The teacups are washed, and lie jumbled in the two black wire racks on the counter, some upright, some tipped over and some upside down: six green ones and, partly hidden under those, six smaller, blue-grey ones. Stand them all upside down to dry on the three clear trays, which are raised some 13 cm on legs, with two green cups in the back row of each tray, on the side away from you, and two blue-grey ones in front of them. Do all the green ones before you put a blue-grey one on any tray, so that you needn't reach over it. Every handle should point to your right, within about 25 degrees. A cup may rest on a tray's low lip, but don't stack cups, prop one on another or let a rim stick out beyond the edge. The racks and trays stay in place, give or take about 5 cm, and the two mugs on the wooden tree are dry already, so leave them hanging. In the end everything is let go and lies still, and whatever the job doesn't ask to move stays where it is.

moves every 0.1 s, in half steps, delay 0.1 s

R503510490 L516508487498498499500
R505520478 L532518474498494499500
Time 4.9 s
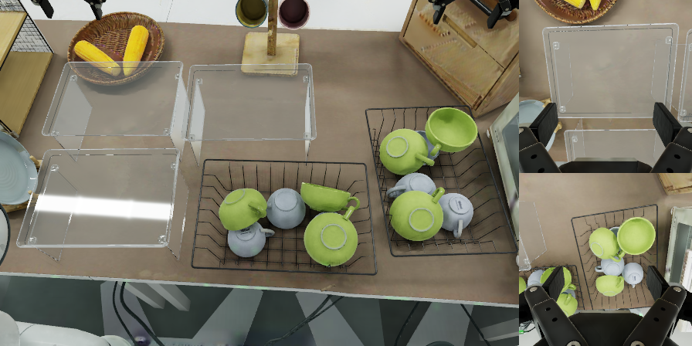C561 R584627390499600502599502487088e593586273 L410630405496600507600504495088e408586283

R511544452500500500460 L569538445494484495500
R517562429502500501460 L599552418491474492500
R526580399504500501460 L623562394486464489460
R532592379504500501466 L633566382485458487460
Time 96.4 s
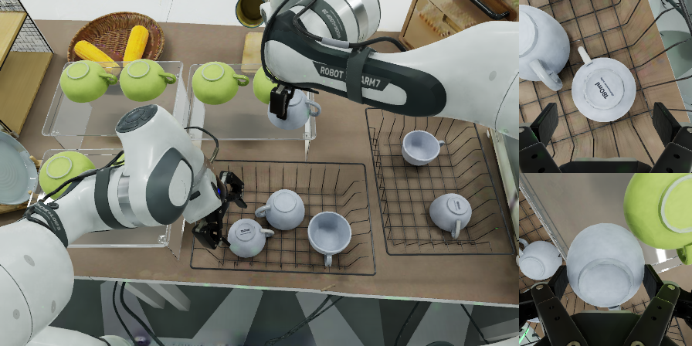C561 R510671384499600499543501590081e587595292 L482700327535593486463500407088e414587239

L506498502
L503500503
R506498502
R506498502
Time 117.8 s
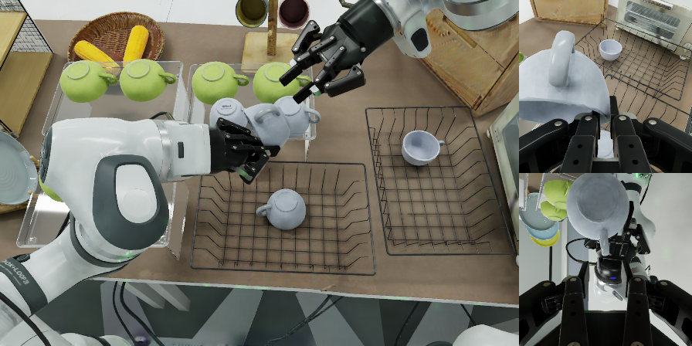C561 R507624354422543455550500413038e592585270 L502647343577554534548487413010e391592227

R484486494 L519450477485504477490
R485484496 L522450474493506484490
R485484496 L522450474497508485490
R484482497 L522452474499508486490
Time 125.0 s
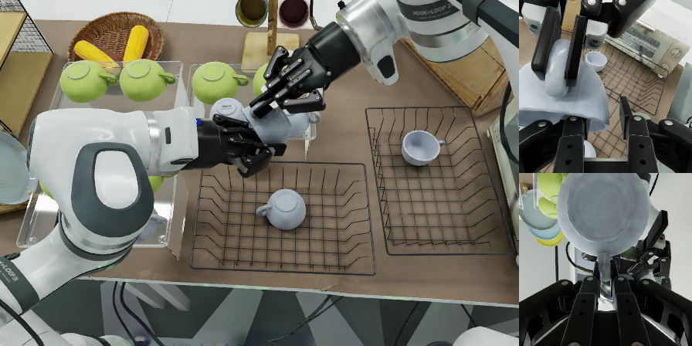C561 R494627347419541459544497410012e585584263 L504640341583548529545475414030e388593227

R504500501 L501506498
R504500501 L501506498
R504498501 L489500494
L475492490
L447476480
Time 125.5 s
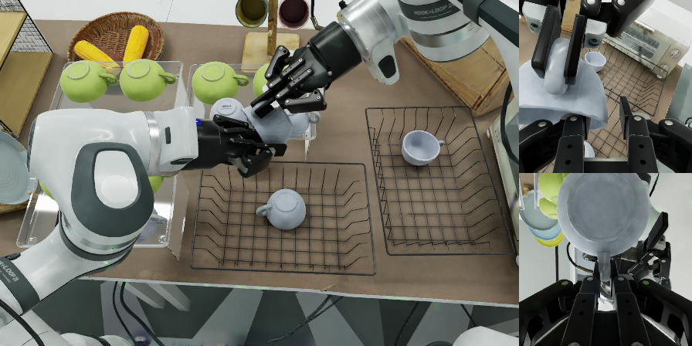C561 R494627348419541459544498410012e586584263 L504640341583548528545474415030e387593226

L420462471
L374456474
L337456477
R512504502 L307472492
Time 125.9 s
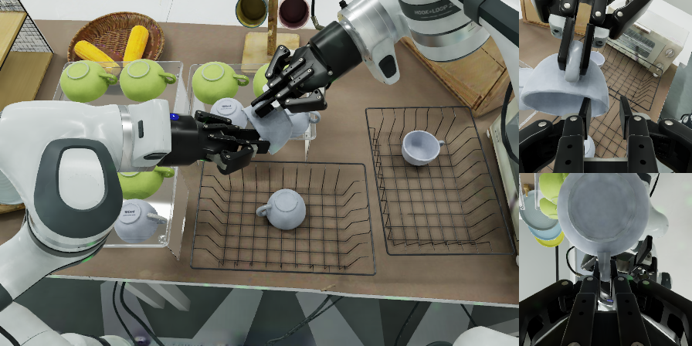C561 R494627348419541459544498410012e586584263 L494634339583548527544473414030e384598220

R525512505 L296488503
R529526509522490505490 L294506514
R531538507542478509490 L300514522
R497546495572464510490 L306520532
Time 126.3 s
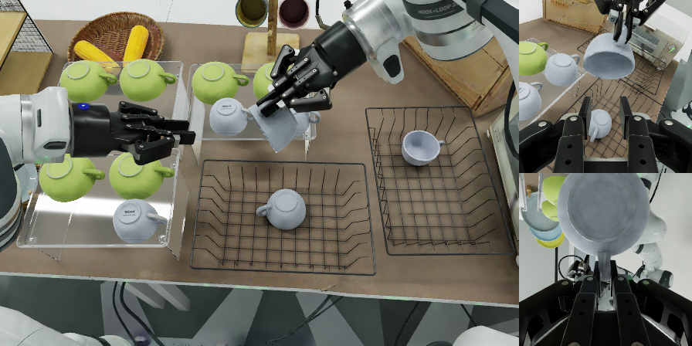C561 R497629349419543460546504412012e586584263 L465630342584547528545472415030e380608208

R460548485590454510490 L308520539503500505500
R421548476602446509490 L310516545503502505500
R395546468608440504490 L307514551504502508500
R381542462609432499490 L305518560502502507500
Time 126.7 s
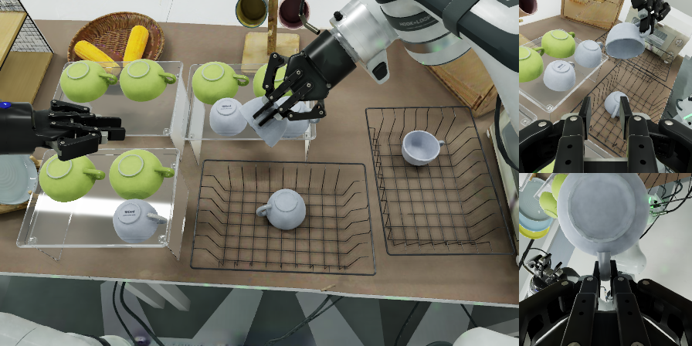C561 R493635348426555462564541435012e585584262 L437633346584546529545472415030e380609207

R377538461608428498490 L303522566501502508500
R373534463603422497490 L302524567500502510500
R370534466599418496490 L301524569498504512500
R363532468590412494490 L317520565498504512500
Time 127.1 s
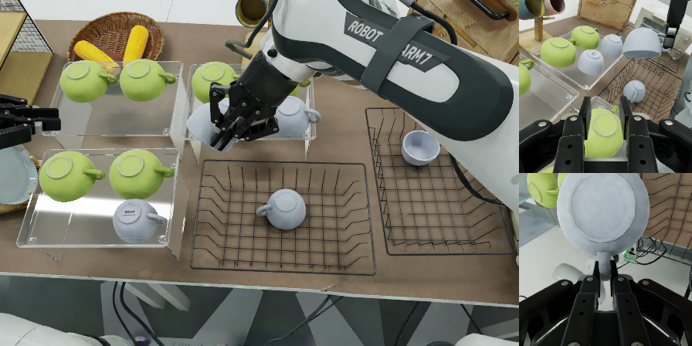C561 R475642341441576472580559491012e580584261 L408635353584544531546472415030e378604215

R358532468583406493490 L331520563498506512500
R352530472572404494490 L373516551497506513500
R348532473562402494490 L406512539497506513500
R342538471552400491490 L443510525497506513500
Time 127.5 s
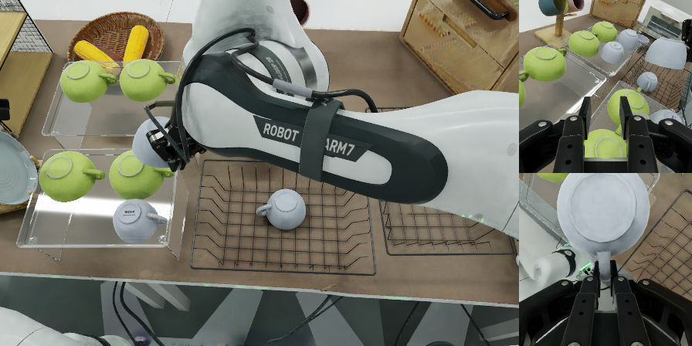C561 R457648334460591488575540553012e578587270 L385636360584544531545472415030e374598227

R338544470547398487490 L467508515498504512500
R342552468540398483490 L481508508500504510500
R349558466535400480490 L487506503501504508500
R362566469528412479490 L489506501502504507500
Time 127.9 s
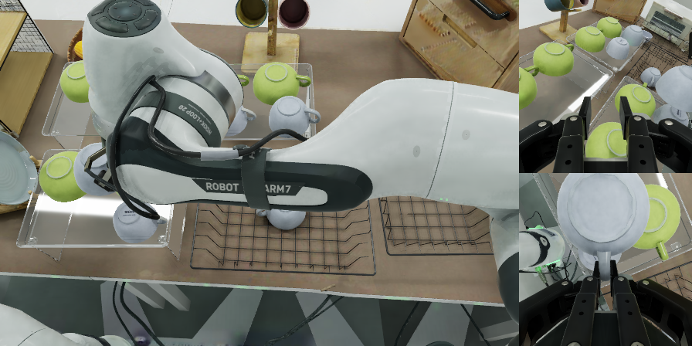C561 R436653329472596498540514591012e566597286 L381637362584546530546472416030e373595233

R374574471521422481490 L489506501502504507500
R410584480511448486490 L489506501502504507500
R443590487504468493490 L489506501502504507500
R471574494500484497490 L489506501501504508500
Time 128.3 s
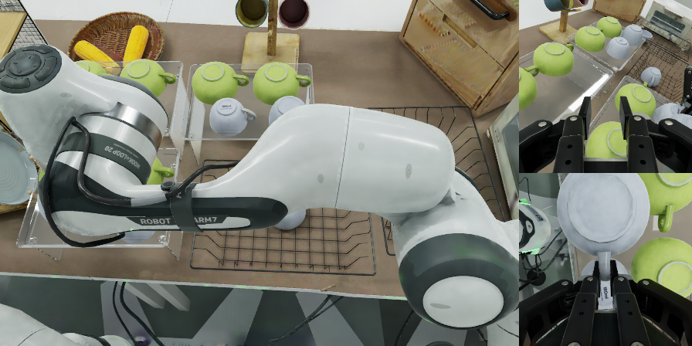C561 R421665325482598501508500600012e548611290 L381637362584546530545472415030e374595233

R486550499500490500490 L489506501499502507500
R485524496502492501490 L489506501499502507500
R486510491503492503490 L489506501499502507500
R486504489503492503490 L489506501499502507500
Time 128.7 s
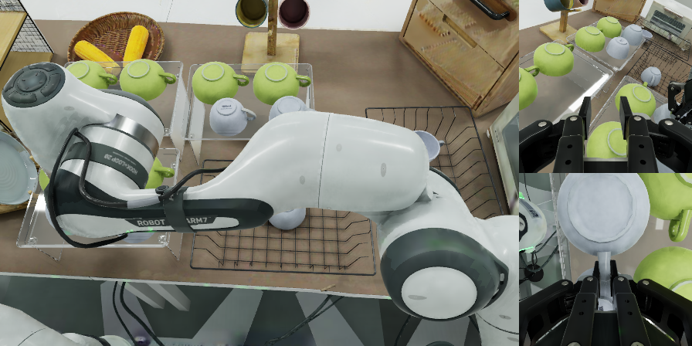C561 R420673327484599499505501600012e545615292 L381637362584546530545473415030e374595233

R485504487503494503490 L489506501499502507500
R485504487503494503490 L492504501501502506500
R485504487503494503490 L494504501
R485504487503494503490
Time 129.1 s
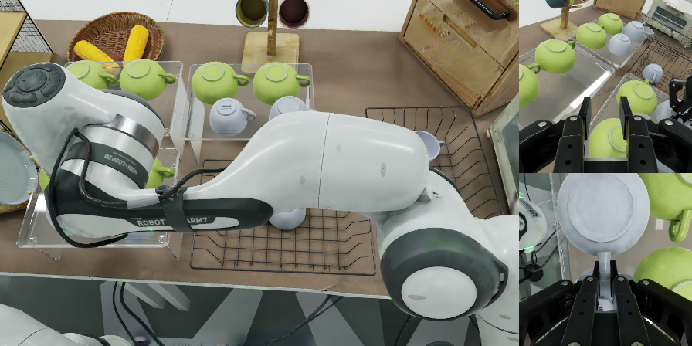C561 R420673327484599499505501600012e545616292 L380637362583548530546473415030e374595233

R485504487503494503490
R485504487503494503490
R486504489503494503490
R492504491
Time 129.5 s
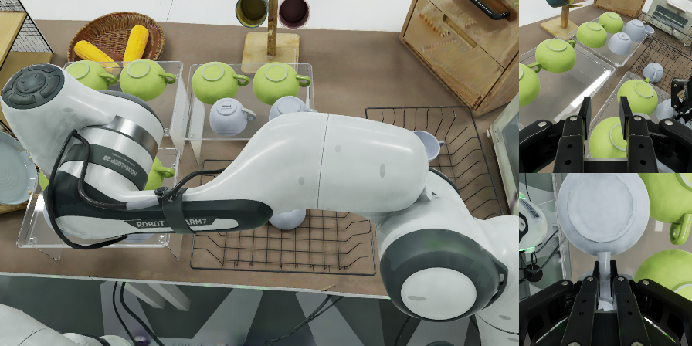C561 R419673326483599500503501600012e545616292 L380637362582548529546474415030e374595234

R497504495
hold
hold
hold
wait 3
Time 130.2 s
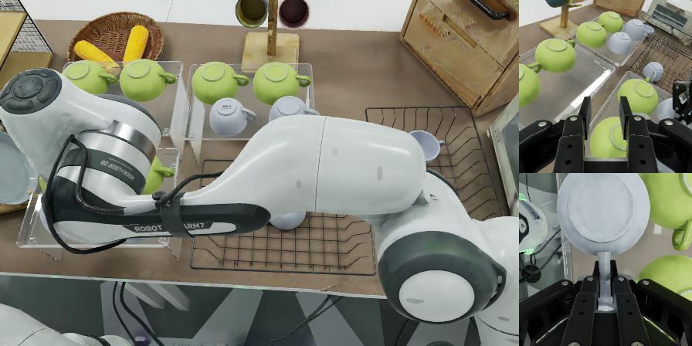C561 R418673325483598500502500600012e544616292 L380637362583548529545474415030e374595234

hold
hold
R503496500
R503496500
